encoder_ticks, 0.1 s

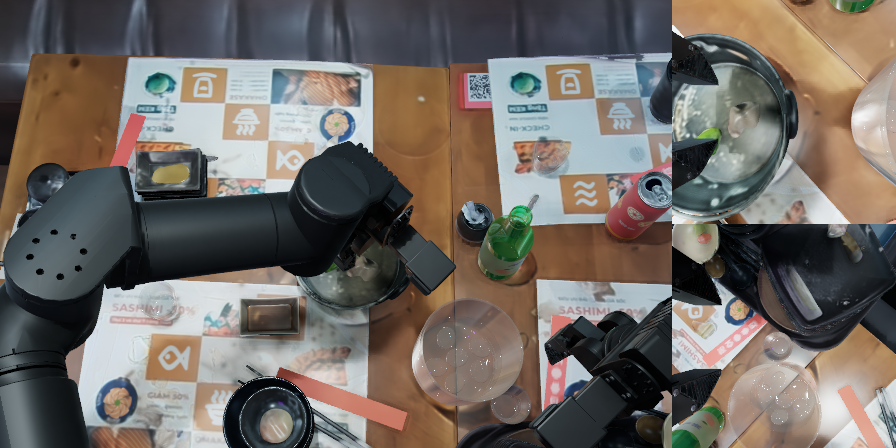R joints -64 -83 64 -154 6 29 91, 267 -218 225, 0 -1 -100, 74 67 0, 59. L joints 89 160 69 -94 2 29 -66, 461 21 76, 5 1 -100, -71 70 -3, 51. Camera 144 51 1057, 34 1 -94, 2 -100 0
1323,1107,2782,296,2119,2378,3083,59,3065,3871,2835,982,2076,2382,1302,51

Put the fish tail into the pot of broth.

1323,1107,2782,296,2119,2378,3083,60,2991,3842,2801,1012,1990,2167,1315,51
